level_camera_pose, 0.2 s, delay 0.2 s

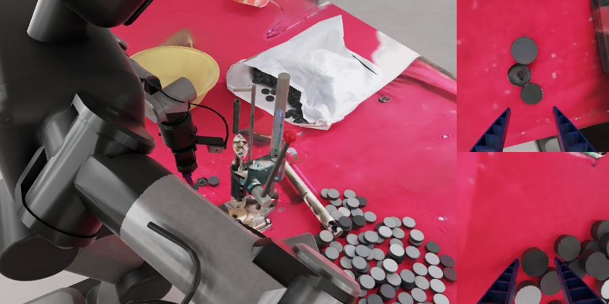R 125 840 409, 10 94 33, 73 -30 62, 44. L -112 807 715, 14 99 3, 20 0 -98, 49. Camera 863, 0 70 71, 100 0 0
R531710352510594533573470562044 L472702429514599503520500402049

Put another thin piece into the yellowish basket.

R528701352510593534581472552045 L473710429514599502520500402050
